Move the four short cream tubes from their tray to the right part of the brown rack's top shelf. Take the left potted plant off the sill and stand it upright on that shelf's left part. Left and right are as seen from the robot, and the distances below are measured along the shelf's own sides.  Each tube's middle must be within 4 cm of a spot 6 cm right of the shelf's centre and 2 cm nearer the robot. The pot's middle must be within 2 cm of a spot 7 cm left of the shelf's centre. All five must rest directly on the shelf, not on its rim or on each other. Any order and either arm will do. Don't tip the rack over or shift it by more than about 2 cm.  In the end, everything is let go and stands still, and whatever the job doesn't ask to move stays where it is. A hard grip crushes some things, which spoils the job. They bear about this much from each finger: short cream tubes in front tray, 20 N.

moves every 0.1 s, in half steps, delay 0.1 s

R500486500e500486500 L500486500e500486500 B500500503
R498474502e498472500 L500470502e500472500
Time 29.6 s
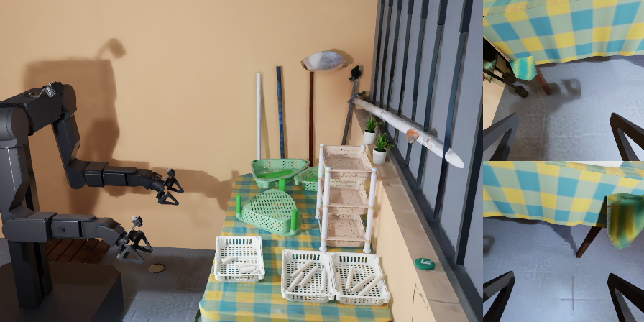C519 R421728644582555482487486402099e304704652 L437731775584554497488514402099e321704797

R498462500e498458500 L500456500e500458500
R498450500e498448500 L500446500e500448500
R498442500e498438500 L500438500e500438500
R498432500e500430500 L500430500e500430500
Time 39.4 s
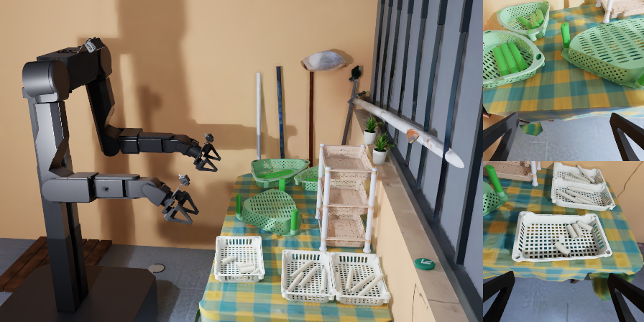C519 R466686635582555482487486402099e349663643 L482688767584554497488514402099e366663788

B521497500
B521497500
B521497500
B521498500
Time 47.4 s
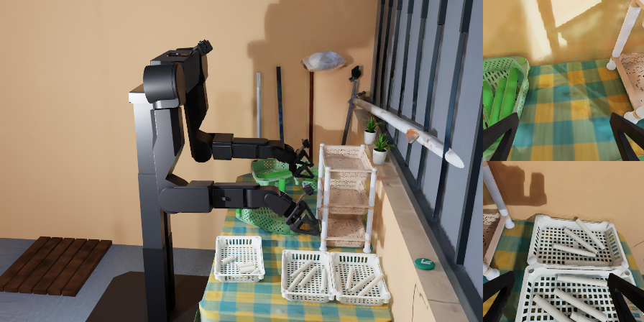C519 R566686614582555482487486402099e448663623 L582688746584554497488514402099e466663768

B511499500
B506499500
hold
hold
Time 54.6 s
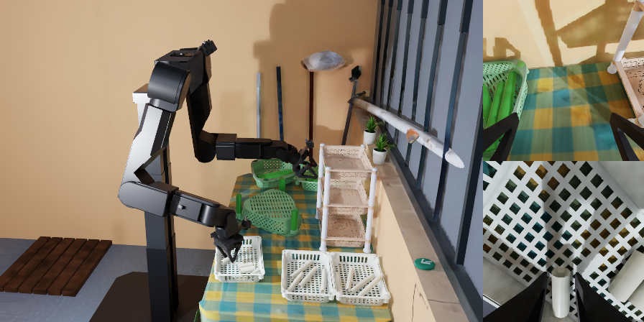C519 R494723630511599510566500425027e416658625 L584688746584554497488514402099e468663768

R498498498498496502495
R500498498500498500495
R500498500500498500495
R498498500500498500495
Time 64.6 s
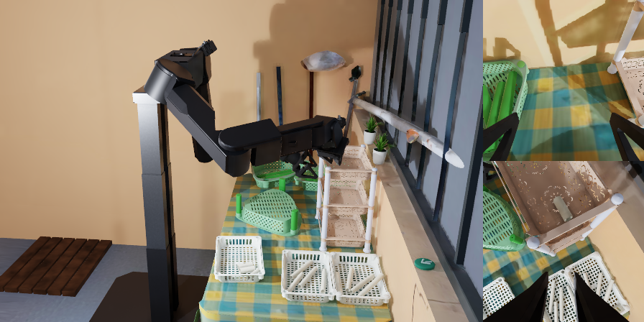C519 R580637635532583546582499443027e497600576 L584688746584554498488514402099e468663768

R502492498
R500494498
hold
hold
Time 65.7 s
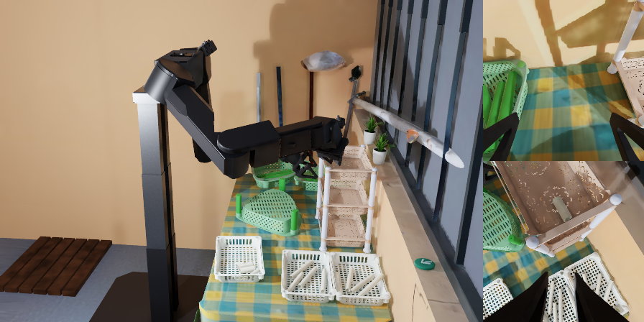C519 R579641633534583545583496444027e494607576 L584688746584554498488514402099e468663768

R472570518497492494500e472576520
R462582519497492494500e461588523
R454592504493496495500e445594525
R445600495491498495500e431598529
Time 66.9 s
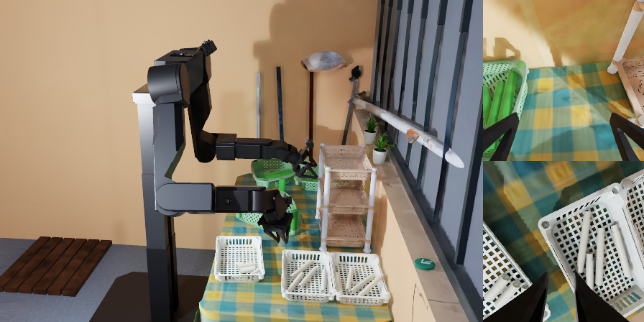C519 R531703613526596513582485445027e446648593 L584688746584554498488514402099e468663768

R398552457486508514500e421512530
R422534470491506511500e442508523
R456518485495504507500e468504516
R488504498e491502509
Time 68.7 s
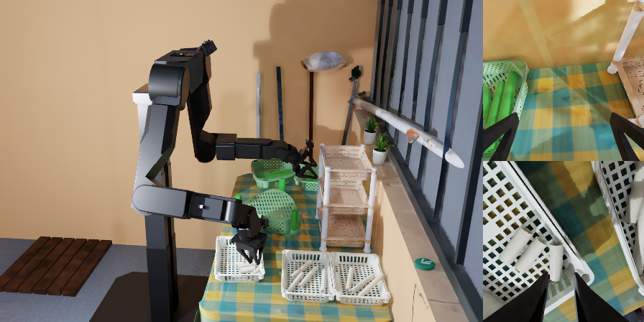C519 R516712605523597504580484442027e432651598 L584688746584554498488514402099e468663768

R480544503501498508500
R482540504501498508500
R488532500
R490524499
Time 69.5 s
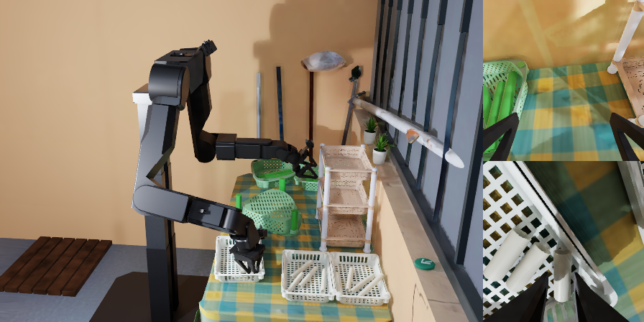C519 R513722605520598505580487441027e433651598 L584688746584554498488514402099e468663768

R498506500
R500502500498498502495
R500502500500498500495
R500502502500498500495
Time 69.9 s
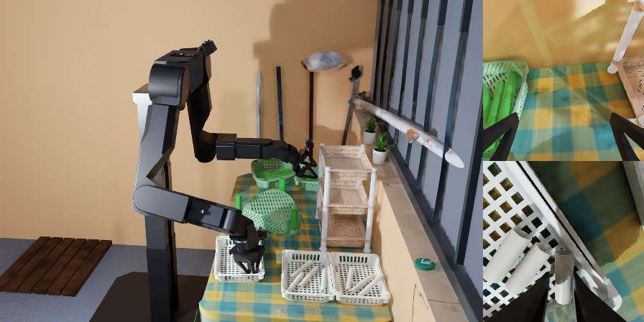C519 R513723606520598506580487442021e433651598 L584688746584554498488514402099e468663768

R498502496498498502495
R500500498500500502495
R502498498500500500495
R500498500500500500495
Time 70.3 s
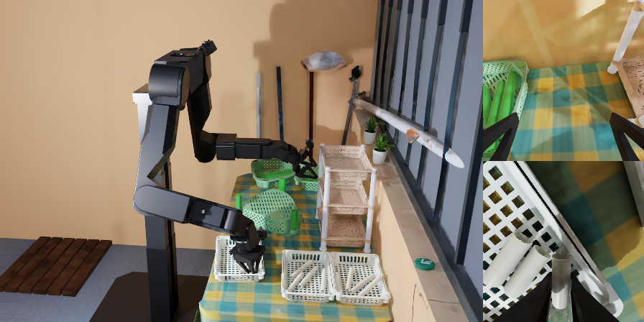C519 R513723606520598505580487442018e433651598 L584688746584554498488514402099e468663768

R498498498500500500495
R498498500500500500507
hold
hold
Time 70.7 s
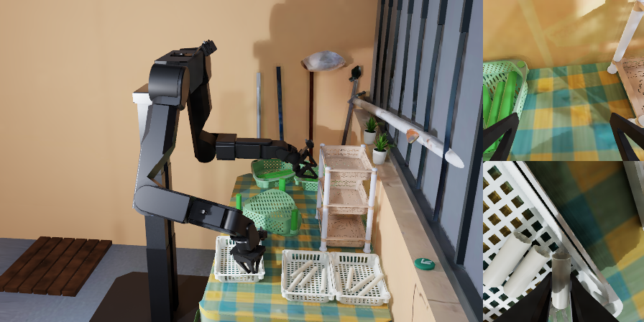C519 R513723606520598505580487442018e433651598 L584688746584554498488514402099e468663768

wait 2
R500486500
R500474500
R506454499
R505440495
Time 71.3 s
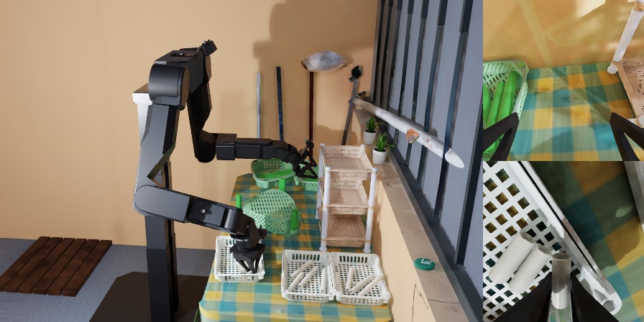C519 R513720606518598505581488443018e433651598 L584688746584554498488514402099e468663768

R514422498501500496500
R523408505503496496500
R544394513505494493500
R561384517505492493500
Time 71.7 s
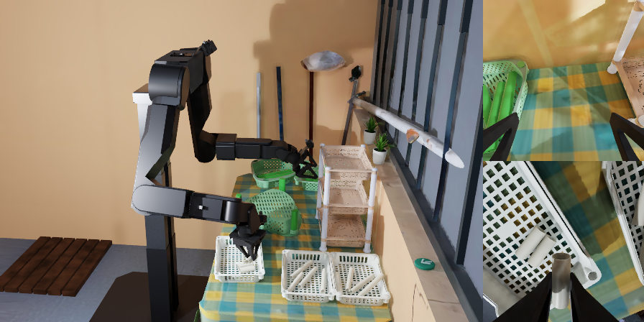C519 R515702609515598510584493445018e436650596 L584688746584554498488514402099e468663768

R571380517505490491500
R561384516503488494500e562442418
R550390516502486498500e562422403
R544390513498480498500
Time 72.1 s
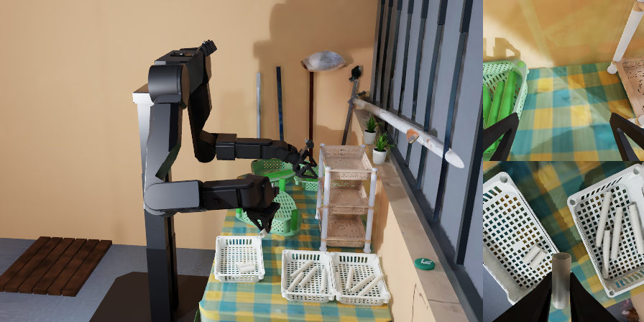C519 R524682613515598516586495450018e446643587 L584688746584554498488514402099e468663768

R553388523503484496500
R548390528504482498500e583392423
R549392518500484498500e584388433
R553392521502484498500
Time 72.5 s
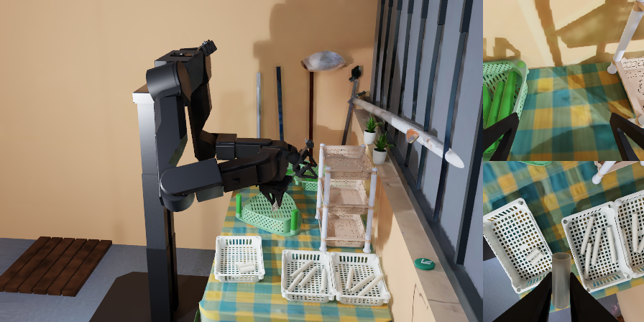C519 R534661617514597522591497458018e462625573 L584688746584554498488514402099e468663768

R563406536504484498500
R573418537504486498500
R586432539506488501500e604428509
R596446544506490501500e608440527
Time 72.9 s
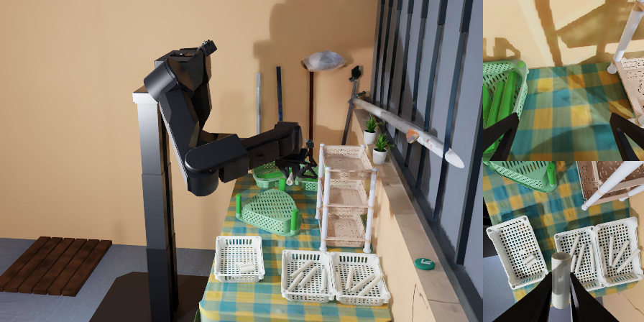C519 R547643625512596527595497468018e480610570 L584688746584554497488514402099e468663768

R602462558506490501500
R603474563508490501500
R603482567508492503500
R603482567506492503500e606448571
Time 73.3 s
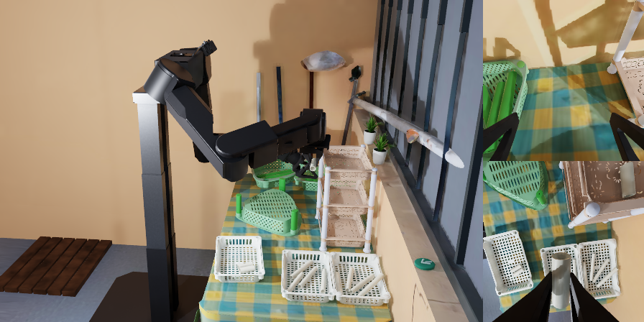C519 R569637638509594533597499477018e503601581 L584688746584554497488514402099e468663768

R591490581502488502500e601442578
R579498583494486503500
R561518597494484503500
R547534599493486505500
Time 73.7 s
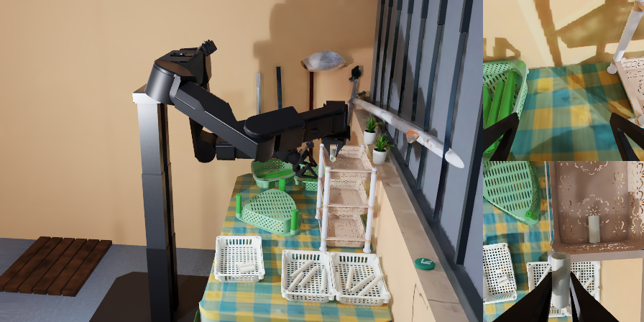C519 R582637653506595532599498487018e517595594 L584688746584554497488514402099e468663768

R529542567497490504500e547476567
R521544536498496502500e527476541
R512538496492500499500
R506534499
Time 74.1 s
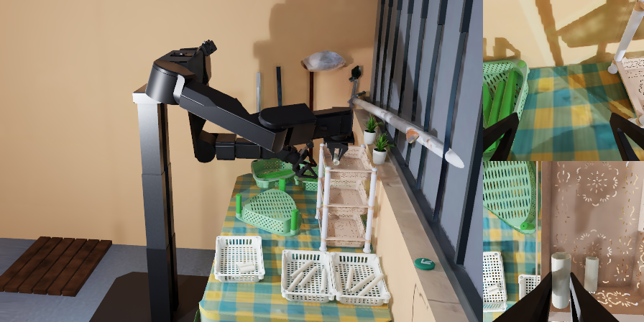C519 R587646662503595530600499492018e525594606 L584688746584554498489514402099e468663768

R499518506
R497512510
R500500514
R499498512
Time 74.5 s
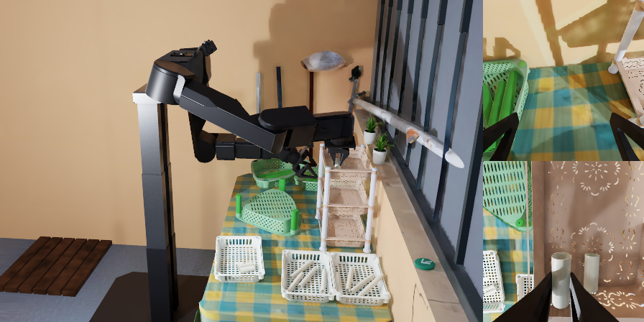C519 R587648661503596529600500491018e525595606 L584688746584554498489514402099e468663768

R499498512
R499498512
R499498510
R499500506
hold
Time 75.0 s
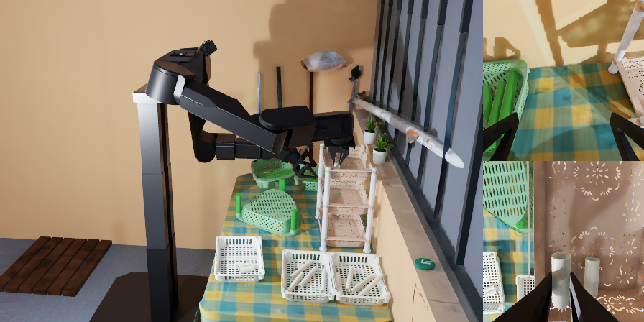C519 R586648663503595530600500492018e525595607 L584688746584554498489514402099e468663768

hold
R502496500
R502496500
R502496500
R500496502
R500496502
R500496502
R500496502
hold
R500508496498500500500
R499520488494500501500
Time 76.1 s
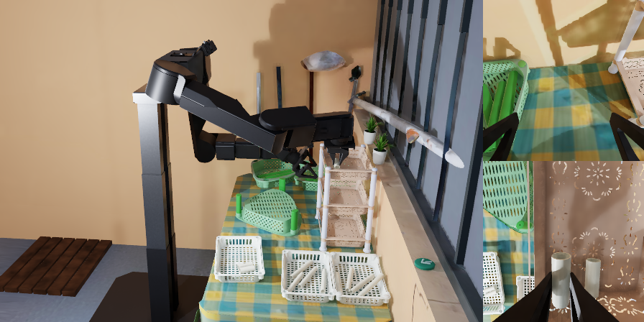C519 R587649662503596529600499492018e525595607 L584688746584554498489514402099e468663768

R499526488
R497528490496500502500
R495524493
R497520494496502502500
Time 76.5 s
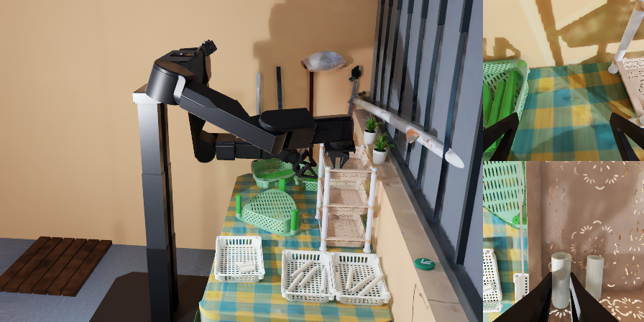C519 R587653661503596527600499492018e525596607 L584688746584554498489514402099e468663768

R497516494
R496516497
R496512499
R496510499e502492500
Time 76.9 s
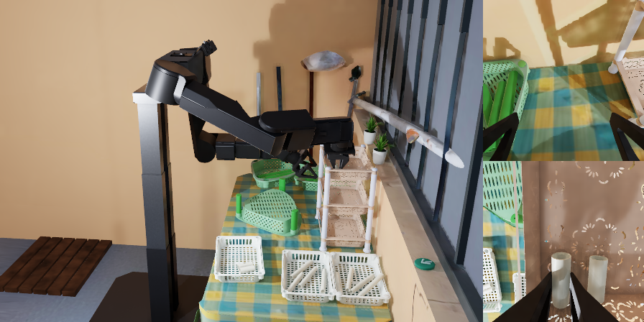C519 R586655660503597526600499492018e525597608 L584688746584554498489514402099e468663768

R498506498498500500514e502490500
R497506492494498501510
R499498492498500500505
R501498492
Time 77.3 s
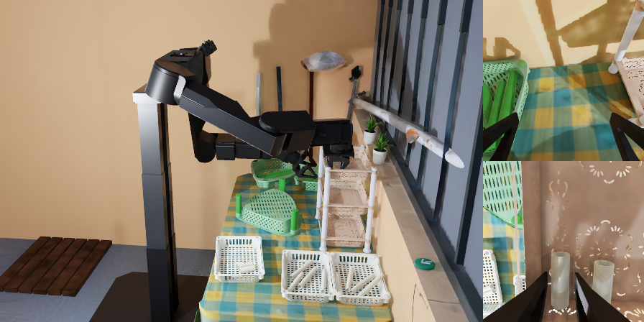C519 R586656661502596526600500492028e525597608 L584688746584554498489514402099e468663768

R501498494
R501496496
R501490496
R500484496
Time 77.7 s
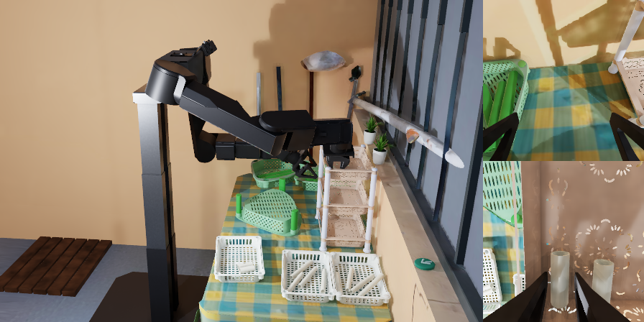C519 R586656661502597526600500492028e526596608 L584688746584554498489514402099e468663768

R500474500
R500468498
R501458496504504498500
R499450494508506497500
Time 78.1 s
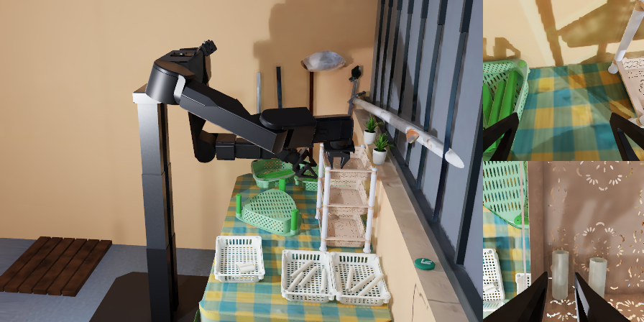C519 R586651662502596527600500491028e525594606 L584688746584554498489514402099e468663768

R498436486518514496504
R502424480526524495500e470474437
R498440452527530491519e450488418
R495464424521534489517
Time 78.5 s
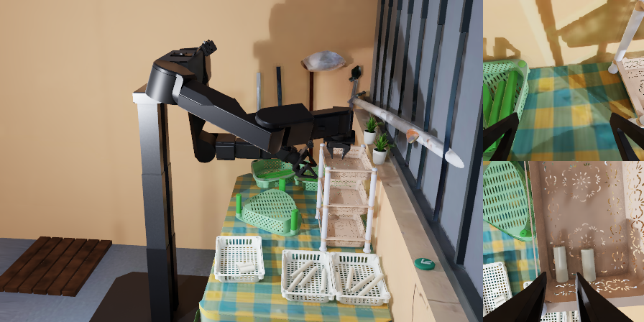C519 R587638658511591540597500475038e519593596 L584688746584554498489514402099e468663768

R479488414521536491516
R465502412521538493508
R458502421515532494505
R459492430513526492500
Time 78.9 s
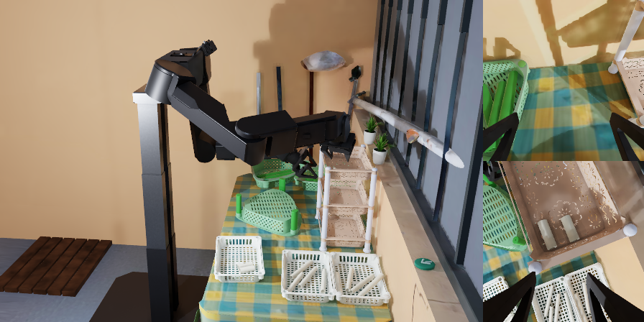C519 R583638640527585546586501449054e506595581 L584688746584554498489514402099e468663768

R476488467507514493500
R487494492
R497494506e496512502
R499496506
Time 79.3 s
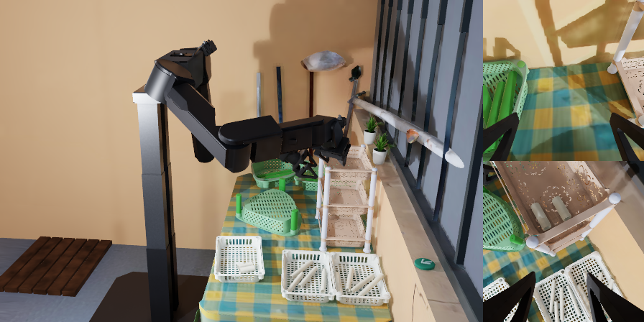C519 R580636633533583546581499442054e497596574 L584688746584554498488514402099e468663768

R499498510
R497500510
R499498508
hold
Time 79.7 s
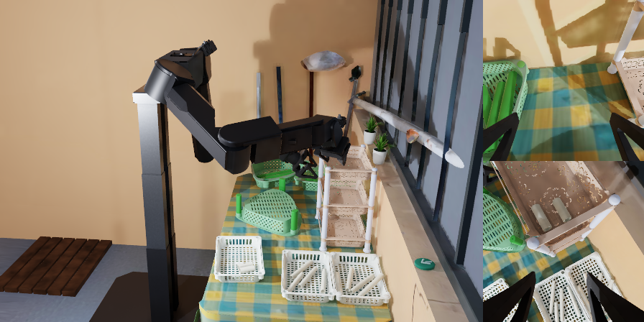C519 R580636635533582547582500443054e497597575 L584688746584554498488514402099e468663768

hold
hold
hold
hold
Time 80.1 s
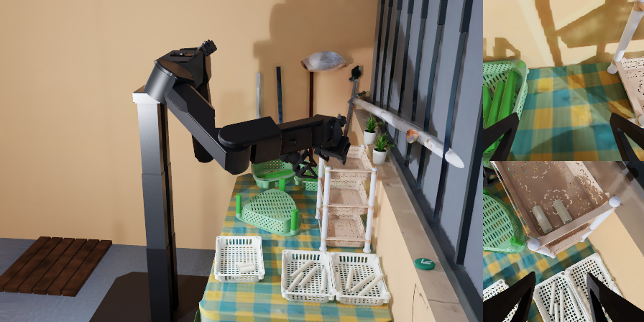C519 R580636635534582547581500441054e495598573 L584688746584554498488514402099e468663768

R471508494498506502500
R444518487495514505500
R415528481491516507500
R410524473491518505500
R442506487494508501500
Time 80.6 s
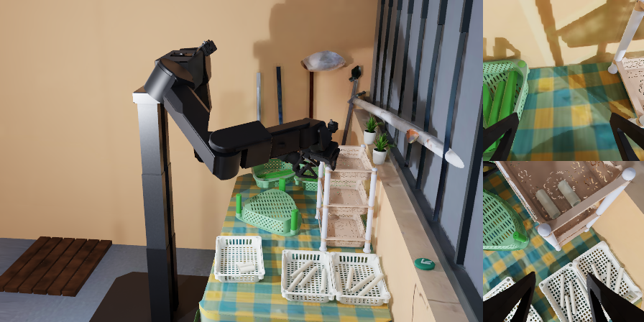C519 R569642633535585539573501432054e489600571 L584688746584554498489514402099e468663768

R472496499
R498490496
R501490494
R503492494
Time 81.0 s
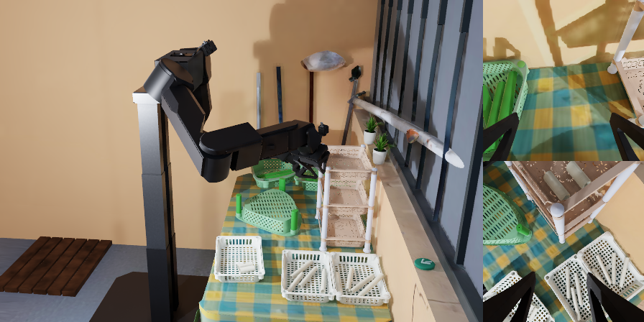C519 R565642633535586538574500433054e485600568 L584688746584554498488514402099e468663768

R503492494
R503492494
R501492496
R501494496
R501496496
R499496496
R499496496
hold
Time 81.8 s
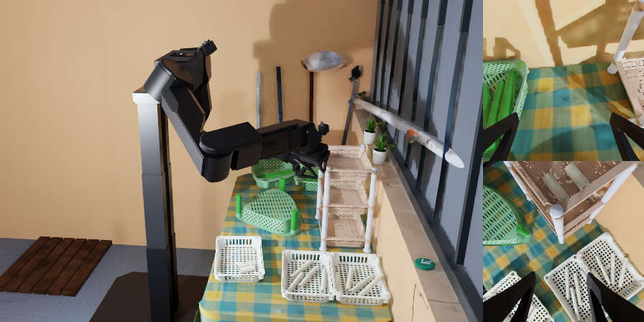C519 R565642632535586538574500432054e485600568 L584688746584554498488514402099e468663768

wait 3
R501500504e502502502
R503504512502498498500e503516508
R503512524501494494500e502538516
R501526538505494493500e501562524
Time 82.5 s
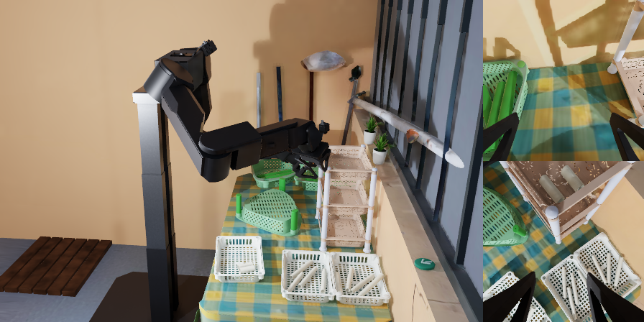C519 R567641632540584537574495433054e484605570 L584688746584554498488514402099e468663768

R495544559507492495500e499586538
R495546557509494493500e492600545
R494548551511498493500e477610553
R488558536511504495500e461618561
